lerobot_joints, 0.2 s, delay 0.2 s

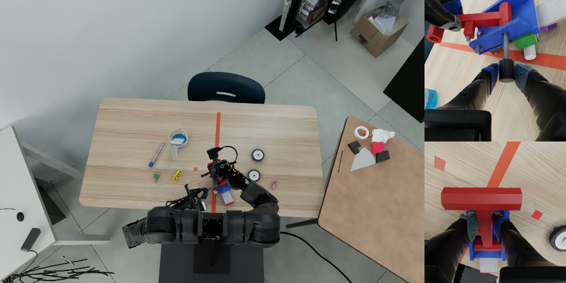R joints 27 13 -55 85 27 -27 -75, 274 -12 99, 24 10 -96, 41 -91 0, 14. L joints 7 -38 60 78 17 19 -16, 175 42 63, 62 -67 -41, -74 -33 -59, 17. Camera -41 -6 1324, 35 1 -94, 2 -100 -1
{"right_j1.pos": 26.6, "right_j2.pos": 13.2, "right_j3.pos": -54.6, "right_j4.pos": 85.0, "right_j5.pos": 26.8, "right_j6.pos": -26.7, "right_j7.pos": -75.0, "right_grip.pos": 15, "left_j1.pos": 6.9, "left_j2.pos": -37.7, "left_j3.pos": 59.9, "left_j4.pos": 77.5, "left_j5.pos": 16.7, "left_j6.pos": 19.4, "left_j7.pos": -16.5, "left_grip.pos": 19}

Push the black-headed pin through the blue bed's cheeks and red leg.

{"right_j1.pos": 26.6, "right_j2.pos": 13.2, "right_j3.pos": -54.6, "right_j4.pos": 85.0, "right_j5.pos": 26.8, "right_j6.pos": -26.7, "right_j7.pos": -75.0, "right_grip.pos": 0, "left_j1.pos": 5.5, "left_j2.pos": -35.8, "left_j3.pos": 60.5, "left_j4.pos": 77.5, "left_j5.pos": 17.5, "left_j6.pos": 18.5, "left_j7.pos": -14.6, "left_grip.pos": 0}
